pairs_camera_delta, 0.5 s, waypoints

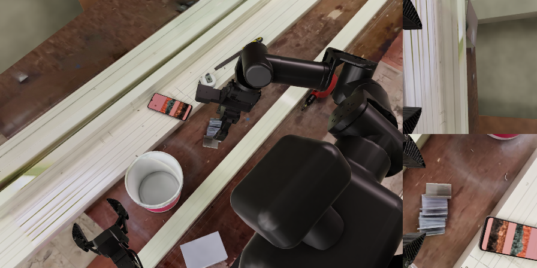R 59 -28 1159, -26 38 89, 13 -89 43, 93. L -336 231 990, -63 -56 53, 76 -59 29, 105. Camera 1140, 0 -43 -90

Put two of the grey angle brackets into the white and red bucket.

R: position x=-7 y=+12 z=+29 rotation rx=-0.5 ry=-0.1 rz=+0.0 grip=-33
